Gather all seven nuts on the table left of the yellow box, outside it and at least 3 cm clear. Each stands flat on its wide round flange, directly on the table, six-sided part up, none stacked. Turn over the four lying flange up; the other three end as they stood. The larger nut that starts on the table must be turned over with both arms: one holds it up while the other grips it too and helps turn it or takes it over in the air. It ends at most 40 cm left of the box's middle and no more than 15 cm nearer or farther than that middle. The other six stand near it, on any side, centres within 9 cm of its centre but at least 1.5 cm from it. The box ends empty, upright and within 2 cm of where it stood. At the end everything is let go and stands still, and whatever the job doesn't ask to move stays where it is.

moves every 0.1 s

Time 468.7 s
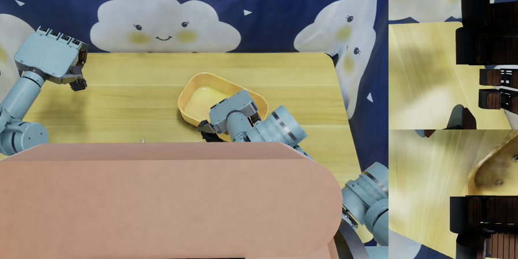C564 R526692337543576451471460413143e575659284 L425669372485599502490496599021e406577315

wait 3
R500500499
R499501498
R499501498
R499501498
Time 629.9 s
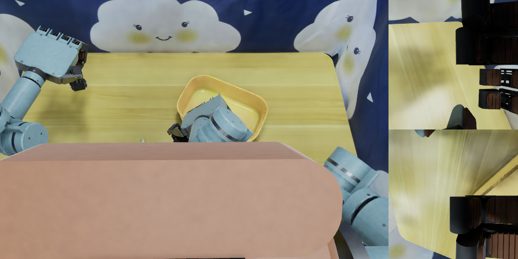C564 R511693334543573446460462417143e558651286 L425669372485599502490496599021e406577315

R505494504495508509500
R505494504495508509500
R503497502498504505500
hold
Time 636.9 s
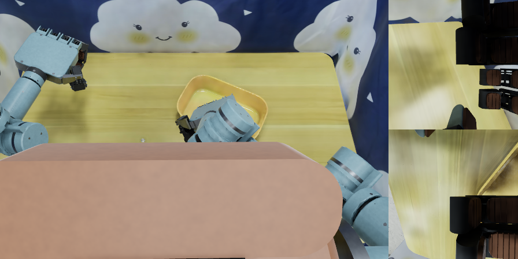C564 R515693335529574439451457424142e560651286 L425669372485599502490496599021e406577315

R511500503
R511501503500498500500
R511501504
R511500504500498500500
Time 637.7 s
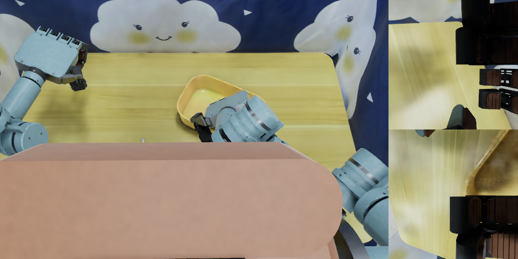C564 R523693338532574440454457422143e568654288 L425669372485599502490496599021e406577315

R506501502500499500500
R506500502
R506500502500499500500
R504500501
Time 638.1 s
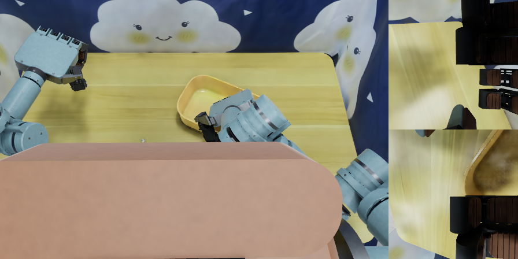C564 R526693339533574441456457421143e570655288 L425669372485599502490496599021e406577315

R504501501
R504501501500499500500
R503500501
R503500501
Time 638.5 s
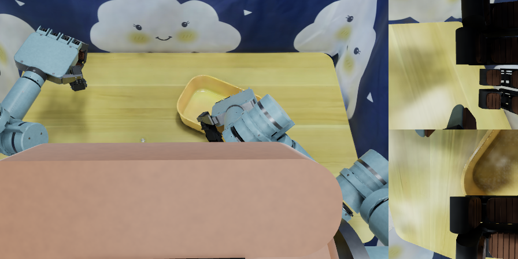C564 R527693339533574441456457421143e572655288 L425669372485599502490496599021e406577315

R503500501
R503500501500499500500
R502501501
R502501501
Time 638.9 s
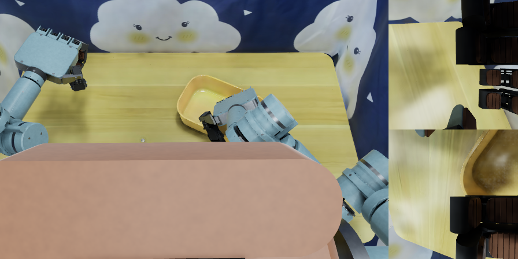C564 R528693340534574442457457421143e573656288 L425669372485599502490496599021e406577315

R503500501
R503500501
R502500501
R501500500500499500500
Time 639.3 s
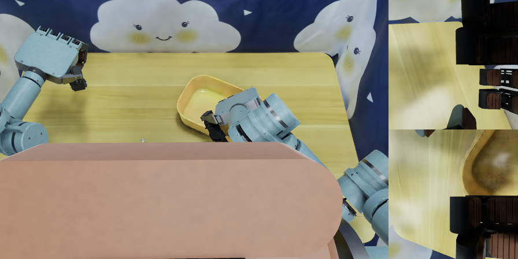C564 R529693340534574442457457420143e574656289 L425669372485599502490496599021e406577315

R501500500
R502500501
R503501501
R502500501
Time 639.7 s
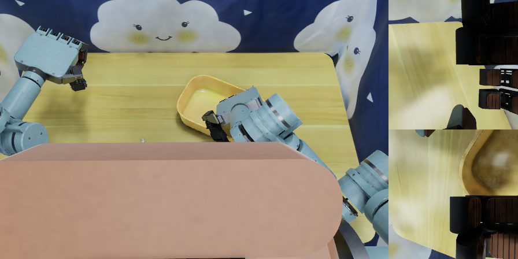C564 R530694340534574442458457420143e575656289 L425669372485599502490496599021e406577315

R502500501
hold
hold
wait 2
R499500498
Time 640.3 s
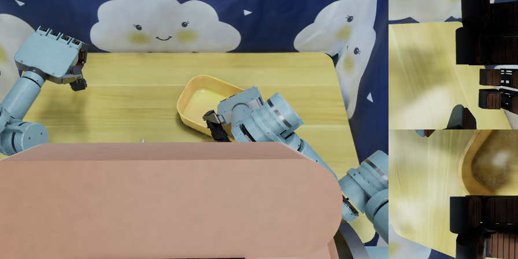C564 R530694340534574442458457420143e575656289 L425669372485599502490496599021e406577315

R498500497
R499498498
R500496499
R500494500
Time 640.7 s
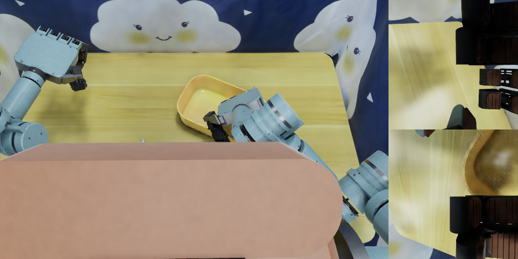C564 R531693339535573441457457421144e575656289 L425669372485599502490496599021e406577315

R500492501
R499479506504500500475
R498466511509502500475
R497479514511503499478
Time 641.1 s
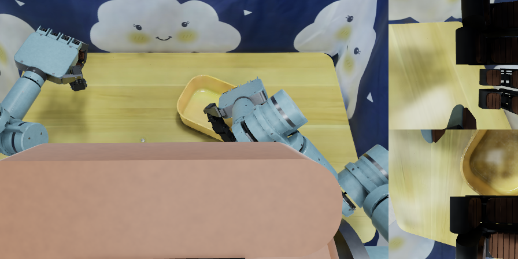C564 R531684343534578447455464418110e573654291 L425669372485599502490496599021e406577315

R497496514510502499481
R498502512510502499500
R499501509507502499500e498505493
R499501509507502499481
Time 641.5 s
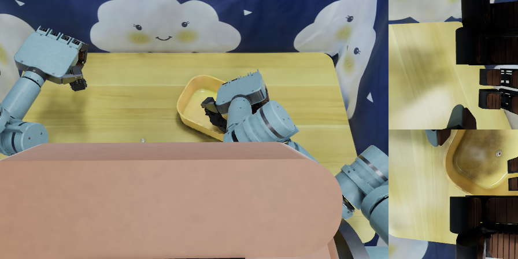C564 R530683348533584457452476416089e572655290 L425669372485599502490496599021e406577315

R497502512510502500481
R498503512510502499500
R499502509507502499500
R499501509507502499480
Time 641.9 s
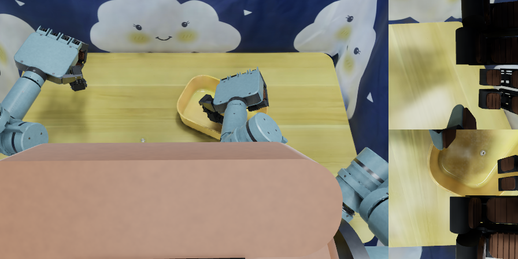C564 R529684353532589468449488415068e572656288 L425669372485599502490496599021e406577315

R498501512509502499480
R498502512510502498500
R499502509507502499500
R498502509507502499481
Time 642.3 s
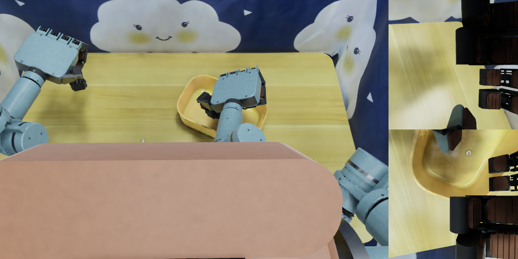C564 R528685358531593479446499416047e571656287 L425669372485599502490496599021e406577315

R498502512510503499481e491504489
R498502512510502498500e489504487
R498503508506501499500
R499507505504501499487
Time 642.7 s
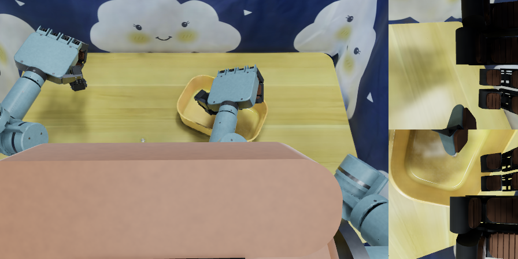C564 R527686362532594490443510419030e567657283 L425669372485599502490496599021e406577315

R499511505504501500487
R499512505504501499500e490503487
R500512505504502499500e488502485
R499514503503501500500
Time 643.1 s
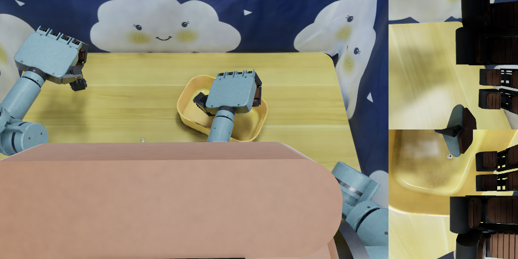C564 R527691365532595495441516421020e563658280 L425669372485599502490496599021e406577315

R499510504503500499500
R500509502
R500509500e491501490
R500509500e491501489
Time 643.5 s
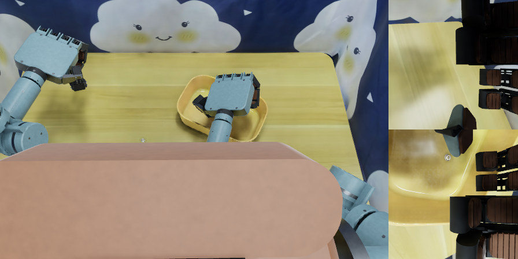C564 R527695366533595498441518421020e561657277 L425669372485599502490496599021e406577315

R500510499
R500508500
R500507500
R500506500
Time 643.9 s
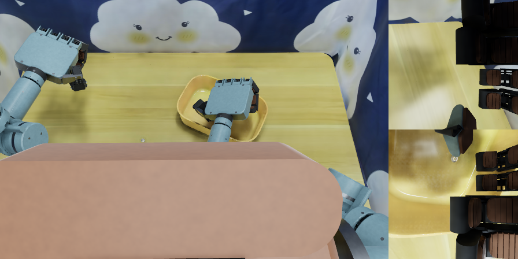C564 R527699365532595497441517421020e560657276 L425669372485599502490496599021e406577315

R500505500e493499494
R500504500e493499493
R500505499
R500504500
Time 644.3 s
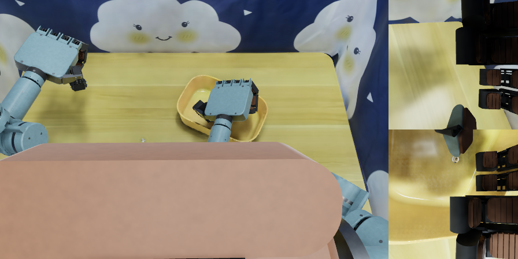C564 R527701366532595497441518421020e558657274 L425669372485599502490496599021e406577315

R500504500
R500503500
R500503500
R499503500
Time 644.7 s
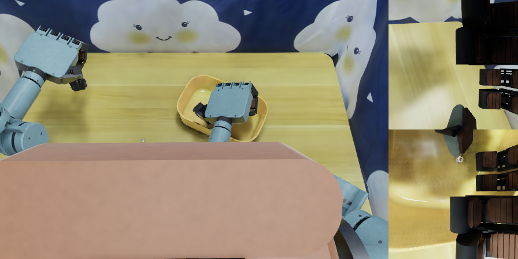C564 R527703365532595497441517421020e557657274 L425669372485599502490496599021e406577315

R500502500
R500502500
Re494498497
R500502500e494498497
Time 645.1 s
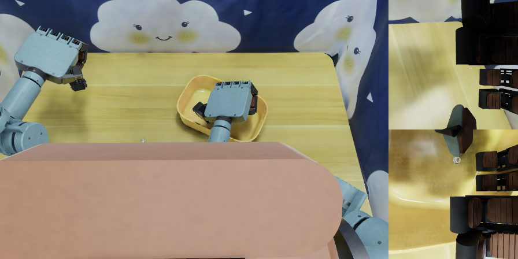C564 R527703366533595498441518421020e556656274 L425669372485599502490496599021e406577315

R500503500
R499502500
R499502501
R500502501
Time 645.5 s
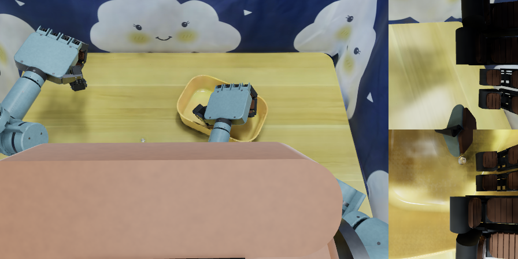C564 R527705365532595497441517421020e555656273 L425669372485599502490496599021e406577315

R500502500
hold
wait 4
R501501500
R502501500501501500500
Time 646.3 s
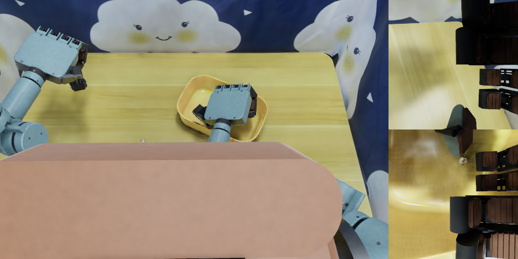C564 R527705365532595497441518421020e555656273 L425669372485599502490496599021e406577315

R502501500
R502501500
R502501499
R502501499
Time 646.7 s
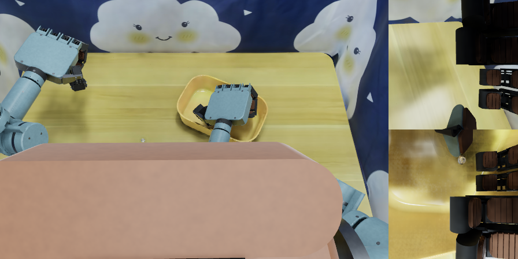C564 R527705366532595498441518422020e555656273 L425669372485599502490496599021e406577315

R502501500
R502502500
R502502500
R503501500
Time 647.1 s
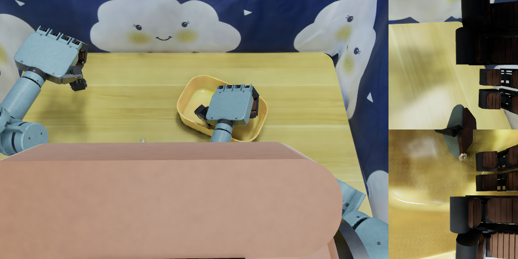C564 R528705366532595498440518422020e556656273 L425669372485599502490496599021e406577315

R503501499
R502502499
R502502500
R502501500
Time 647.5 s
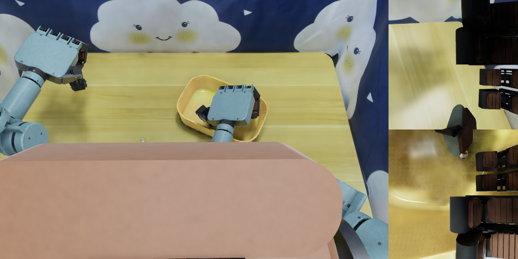C564 R529706365532595498441518422020e557657273 L425669372485599502490496599021e406577315

R502501499
R502501499
R501502500
R501503500
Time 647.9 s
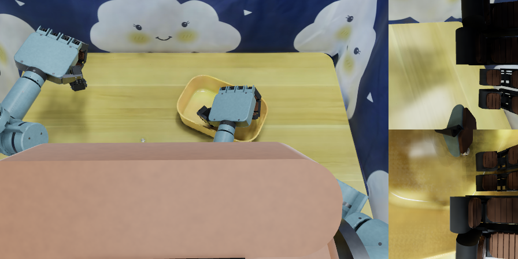C564 R530707365532595498440518422020e557657273 L425669372485599502490496599021e406577315

R501503500
hold
R500501500
R499502500
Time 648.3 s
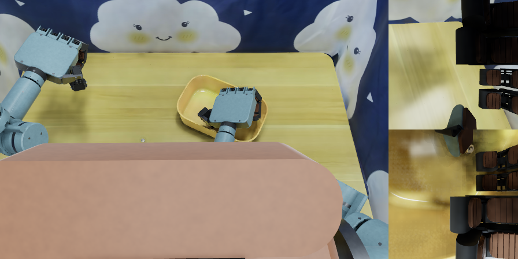C564 R530708365532595497440518422020e557657273 L425669372485599502490496599021e406577315

hold
hold
hold
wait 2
R500501500500500500493
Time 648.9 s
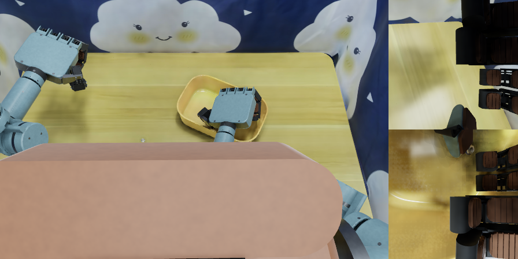C564 R530708365532595497440518422020e557657273 L425669372485599502490496599021e406577315

R500502500500500500493
hold
R500501500
R500502500
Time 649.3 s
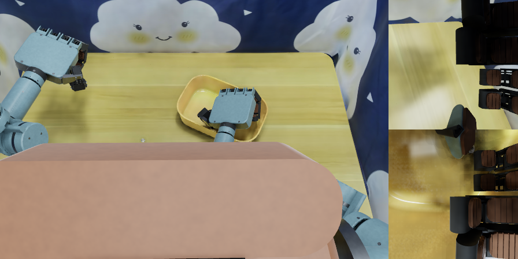C564 R530709365532595497440518422013e556657273 L425669372485599502490496599021e406577315

hold
hold
hold
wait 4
R500501500
